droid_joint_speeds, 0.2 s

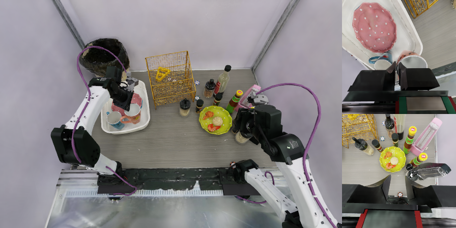R joints 16 37 54 -54 13 10, 199 -280 238, 82 0 -58, 0 -100 0, 43. L joints -6 89 81 -61 7 19, 323 260 171, 34 -16 -92, -45 -90 -1, 7. Camera -119 17 849, 51 2 -86, -1 -100 -3

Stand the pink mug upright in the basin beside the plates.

[0.00, 0.00, 0.00, 0.00, 0.00, 0.00, 0.50, 0.00, 0.00, -0.31, 0.29, -0.01, -0.03, 1.00]
